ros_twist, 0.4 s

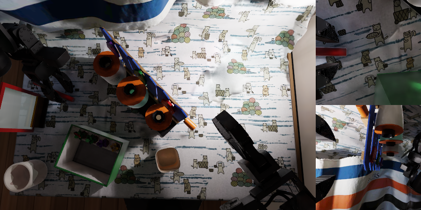R 199 -117 228, 81 58 -11, 4 15 99, 64. L 288 368 24, -49 -17 -86, -85 31 42, 40. Camera 157 24 691, 15 2 -99, 2 -100 -1

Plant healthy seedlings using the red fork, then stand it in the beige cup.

right_twist: {linear: {x: 0.000, y: 0.000, z: 0.000}, angular: {x: 0.00, y: 0.00, z: 0.00}}
right_gripper: {position: 0.063}
left_twist: {linear: {x: 0.000, y: -0.004, z: 0.007}, angular: {x: 0.01, y: -0.01, z: -0.02}}
left_gripper: {position: 0.042}
